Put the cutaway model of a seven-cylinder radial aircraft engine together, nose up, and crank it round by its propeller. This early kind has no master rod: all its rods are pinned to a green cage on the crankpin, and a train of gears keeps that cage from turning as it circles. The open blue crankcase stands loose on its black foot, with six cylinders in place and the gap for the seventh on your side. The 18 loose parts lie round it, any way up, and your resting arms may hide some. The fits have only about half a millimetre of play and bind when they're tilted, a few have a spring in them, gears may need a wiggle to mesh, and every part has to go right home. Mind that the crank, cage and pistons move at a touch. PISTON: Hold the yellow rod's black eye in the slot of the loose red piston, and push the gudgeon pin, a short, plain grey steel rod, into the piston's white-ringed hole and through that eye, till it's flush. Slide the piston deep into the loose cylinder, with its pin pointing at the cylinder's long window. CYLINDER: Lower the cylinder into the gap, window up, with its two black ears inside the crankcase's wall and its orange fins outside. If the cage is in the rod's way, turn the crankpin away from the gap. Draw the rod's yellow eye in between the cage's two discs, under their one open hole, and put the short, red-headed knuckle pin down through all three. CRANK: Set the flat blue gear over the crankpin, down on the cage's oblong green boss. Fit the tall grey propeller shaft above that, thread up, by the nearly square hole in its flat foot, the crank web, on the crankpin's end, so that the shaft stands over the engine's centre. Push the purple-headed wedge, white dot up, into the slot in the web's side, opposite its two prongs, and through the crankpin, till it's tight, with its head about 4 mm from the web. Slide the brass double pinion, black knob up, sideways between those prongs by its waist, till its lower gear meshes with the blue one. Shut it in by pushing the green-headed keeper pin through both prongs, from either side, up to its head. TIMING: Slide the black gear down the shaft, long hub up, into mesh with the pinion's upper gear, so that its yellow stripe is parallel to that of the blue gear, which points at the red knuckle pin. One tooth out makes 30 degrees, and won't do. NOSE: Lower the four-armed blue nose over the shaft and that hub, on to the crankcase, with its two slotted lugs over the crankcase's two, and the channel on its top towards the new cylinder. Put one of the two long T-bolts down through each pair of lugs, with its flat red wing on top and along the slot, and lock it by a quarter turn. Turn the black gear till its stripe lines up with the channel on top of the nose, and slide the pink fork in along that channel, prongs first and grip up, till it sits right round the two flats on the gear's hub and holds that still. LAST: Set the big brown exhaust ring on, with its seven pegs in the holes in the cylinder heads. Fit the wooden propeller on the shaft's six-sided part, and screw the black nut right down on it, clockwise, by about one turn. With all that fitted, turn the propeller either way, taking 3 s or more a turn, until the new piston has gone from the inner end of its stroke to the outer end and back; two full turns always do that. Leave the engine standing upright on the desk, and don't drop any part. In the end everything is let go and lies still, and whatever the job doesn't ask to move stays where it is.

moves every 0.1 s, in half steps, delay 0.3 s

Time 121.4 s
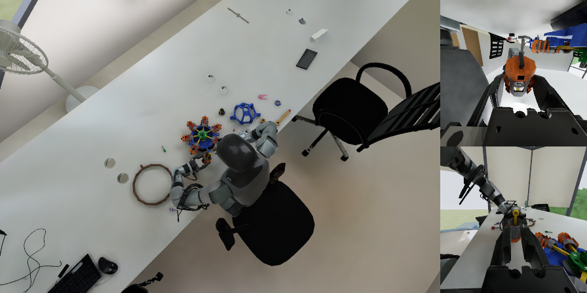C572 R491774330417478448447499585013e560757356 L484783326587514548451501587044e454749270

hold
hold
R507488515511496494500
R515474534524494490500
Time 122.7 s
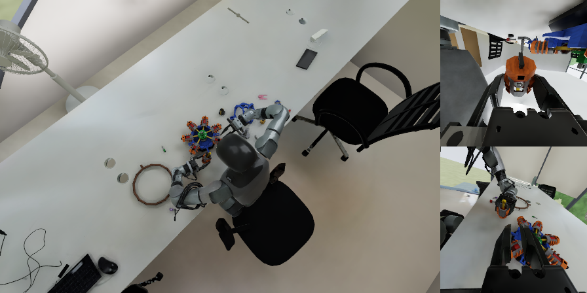C572 R503767354423529443437473573013e569728364 L483783327583518553446504584044e452745271

R546512591538512478500e514492491 L506512511462466511490
R543510582535512481500e513496493 L506516508459462511490
R537506580534512485500 L506514511458462512490
R520496558525508491500 L505510513458460512490
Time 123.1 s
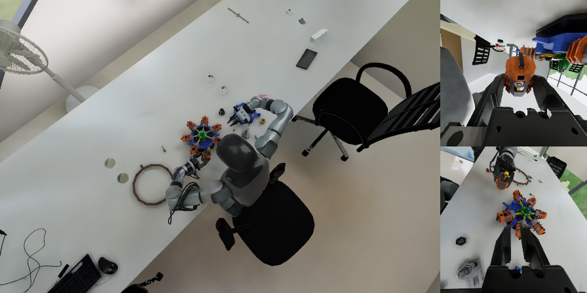C572 R513771370427553456435468569013e571723363 L482783331569535563430513570044e451736269

R511496532514506497500 L503510511458460512490
R503492517507502501500 L502512510456460511490
R502490516507504501500 L502512510456460511490e497470535
R500490514504504501500 L502510513458460512490
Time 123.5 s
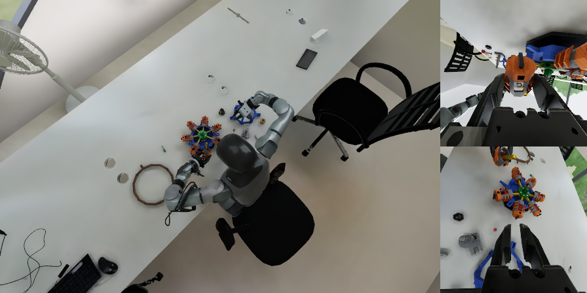C572 R517773378431563466435464567013e572723362 L482785334550555567415519548044e450729269

R499492510 L500512508458458512490
R497494509 L499514504456458511490
R497494506 L496506510459458514490
R499496504 L495504511459458514490
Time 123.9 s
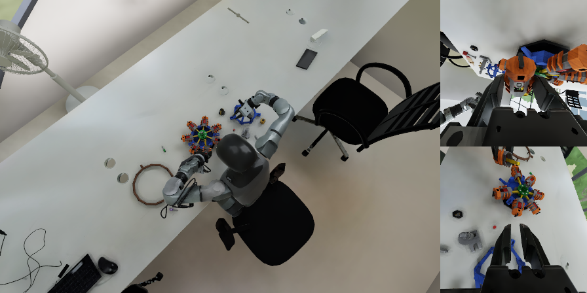C572 R518772379430564468435463567013e572723362 L482786337530574561405520522044e450725276

R499498504 L489504512461456515490
L486502514462456516490
L486502514464458515490
L485500516468460513490
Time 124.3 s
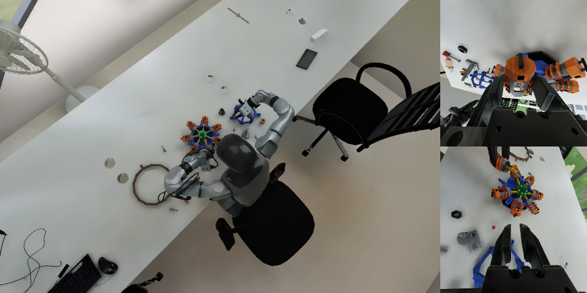C572 R518772379430563468436463567013e572723362 L484787338512588546401515497044e451723288

L483498515469460515490
L483496512482472510490
L485494507493484507490
L483494506500492506490
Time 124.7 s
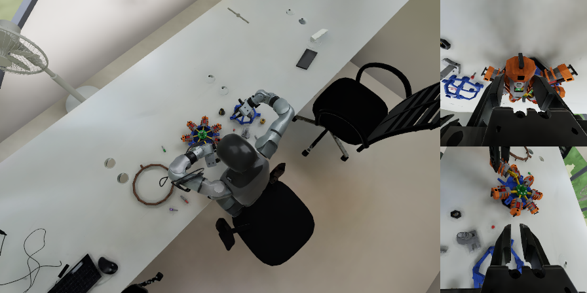C572 R518772380429563468436462567013e572723362 L484789340498596527403505475044e455722298

L486492506500496506490
L487494505
L489494506
L492496503
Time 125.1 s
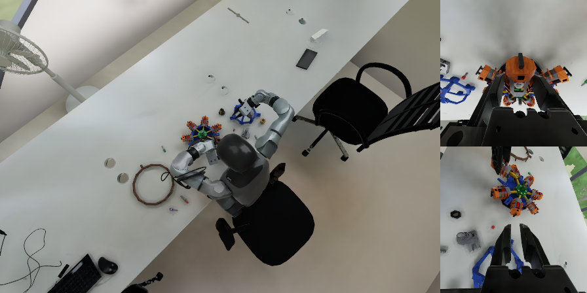C572 R517772380429563468436462567013e572723362 L483789341495597523405503469044e457722301

L493498502
hold
hold
hold
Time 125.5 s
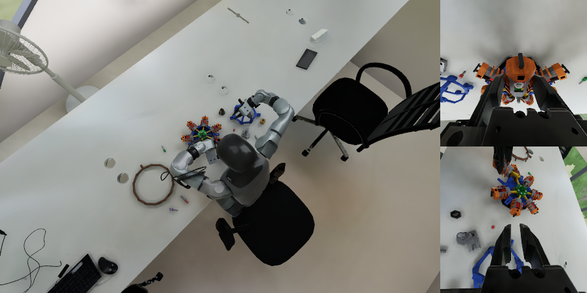C572 R517772380429563468436462567013e572723362 L482788341494597523405501469044e457721301

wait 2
L500508500
L500514500
L497518500
L497514500500498500490
L499512501
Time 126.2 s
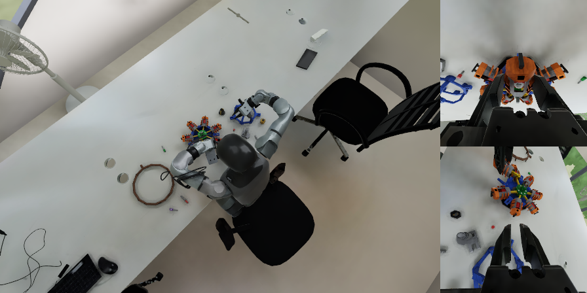C572 R517772380429563468436462567013e572723362 L482788341493597523405501468044e457721301

L499514501
L499516499
L497516500
L500512500501500501490
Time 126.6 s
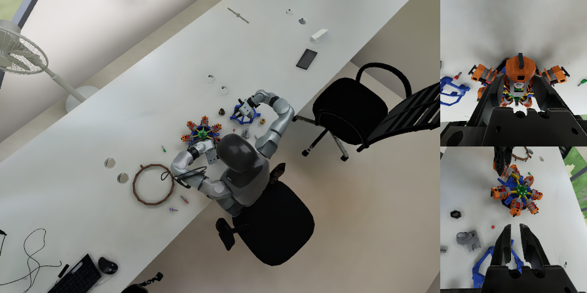C572 R517772380429563468436462567013e572723362 L482791341493597522406501467044e457722301

L500508500
L500504500
L501504499
L501504499
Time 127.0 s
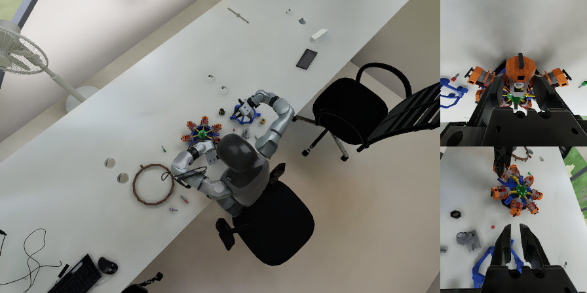C572 R517772380429563468436462567013e572723362 L481792341492597523406500466044e457724302

hold
hold
hold
L503502500
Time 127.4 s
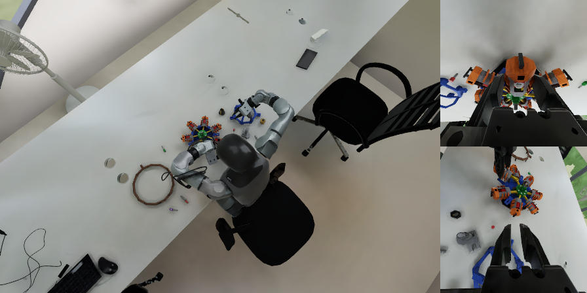C572 R517772380429563468436462567013e572723362 L481793341492597523406500466044e457724302

L504502498499502501490
hold
hold
hold
hold
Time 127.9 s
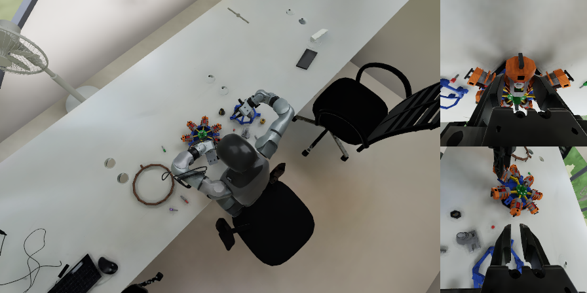C572 R517772380429563468436462567013e572723362 L482793341492597523406500467044e457724302

L499504501
L499508501
L499512501
L497514500
L499514501
L499512501
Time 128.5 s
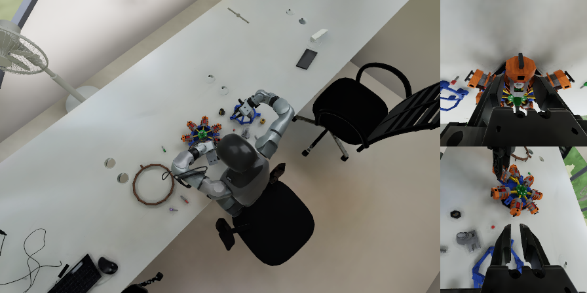C572 R517772380429563468436462567013e572723362 L482794341492597522405499468044e457725302

L499512501
L500514500
L500514500
L500510500
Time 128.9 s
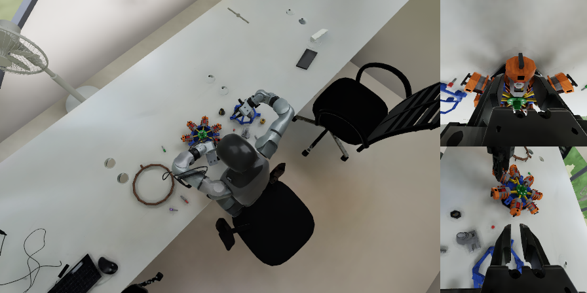C572 R517772380429563468436462567013e572723362 L481796341491597522405499467044e457726303

L501506499
hold
hold
L501502499499500499514
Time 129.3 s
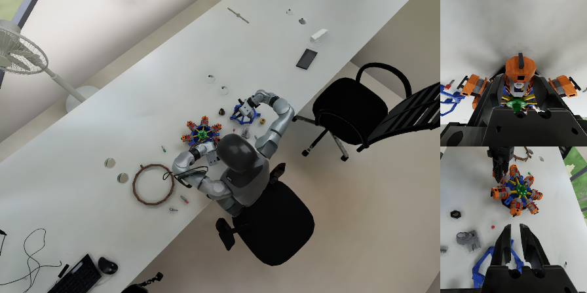C572 R517772380429563468436462567013e572723362 L481798341491597523406499467044e458727303

L501500499499500499506
L501500499499500499509
hold
hold
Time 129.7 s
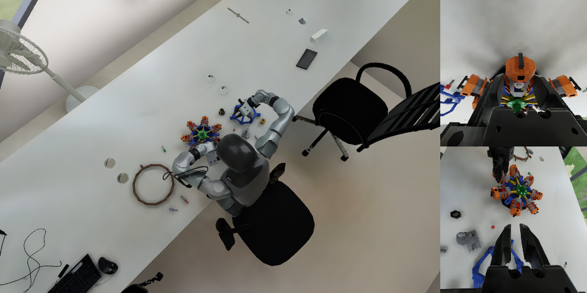C572 R517772380429563468436462567013e572723362 L481798341491597523405499467051e458727303

hold
hold
hold
L500486497
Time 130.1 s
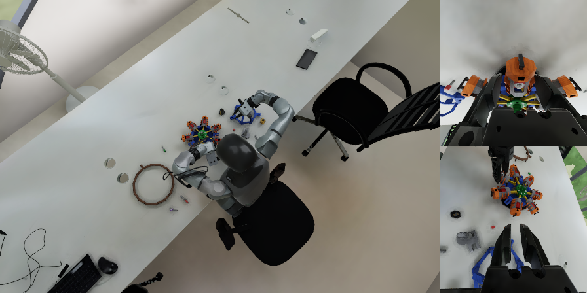C572 R517772380429563468436462567013e572723362 L482798341492597522405499468053e457727303

L500472494
L503458491
L507456490
L507470493
L506486497
L503494497
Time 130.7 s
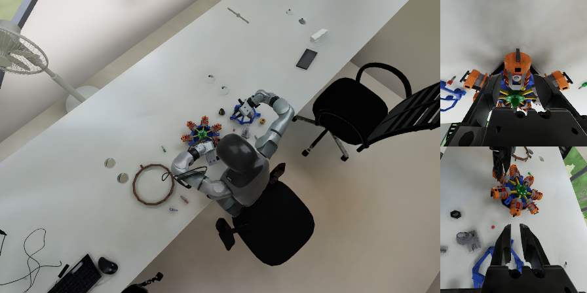C572 R517772380429563468436462567013e572723362 L481792340491597523406499467053e457724302

L500496500
L500496500
L501496501
hold
